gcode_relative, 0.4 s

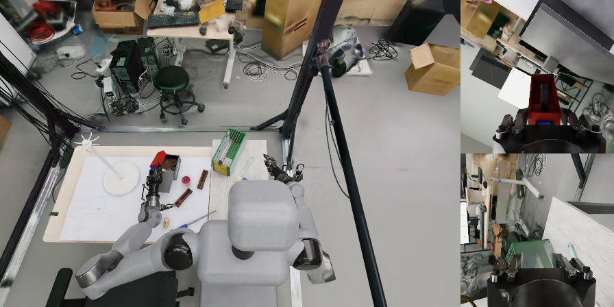R 507 -137 158, 82 36 -45, -41 -18 -89, 44. L 465 458 144, 99 9 -6, -11 86 -51, 48. Camera -105 30 1365, 47 1 -88, 1 -100 -1

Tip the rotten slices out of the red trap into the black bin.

T1 G91 G1 X0.0 Y0.0 Z0.0 A0.0 B0.0 C0.0 S44.6
T2 G91 G1 X-0.5 Y0.8 Z-0.6 A-10.1 B-0.7 C0.9 S35.6
